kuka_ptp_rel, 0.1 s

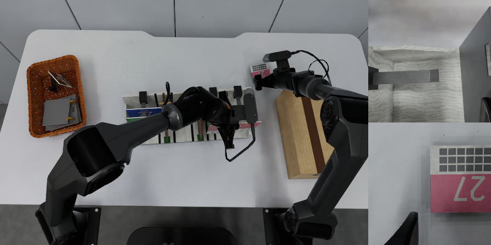R joints -7 124 -70 66 11 -83, 501 -311 50, 58 14 -80, 23 -97 0, 96. L joints -56 121 -95 -16 37 44, 272 -152 164, 15 -49 -86, -99 -8 -12, 5. Camera -5 3 877, 37 -1 -93, 0 -100 1

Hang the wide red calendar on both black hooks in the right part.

R: GRIP(97.3)
L: PTP_REL {A1 0.54, A2 0.11, A3 -0.22, A4 -0.24, A5 0.27, A6 0.61}
L: GRIP(0.0)
